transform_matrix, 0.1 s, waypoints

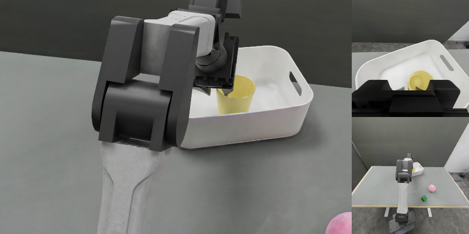R 495 -258 78, 56 -37 -74, -44 -89 11, 32. Camera -237 -38 665, 75 -14 -65, -19 -98 0
matrix: 0.697 -0.442 0.564 0.495 -0.266 -0.890 -0.370 -0.258 0.666 0.108 -0.739 0.078; gripper: 0.032

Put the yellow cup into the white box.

matrix: 0.626 -0.462 0.629 0.491 -0.239 -0.881 -0.409 -0.255 0.743 0.105 -0.661 0.155
